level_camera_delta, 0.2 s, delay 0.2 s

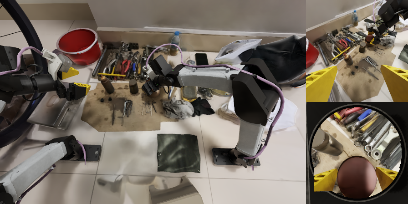R -17 550 394, -43 80 42, 70 0 72, 87. L -286 368 288, 60 57 56, 69 0 -73, 94. Camera 613, -1 89 46, 100 1 0

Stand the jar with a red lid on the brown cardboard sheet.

R490499502503499504459 L500500500500500500501
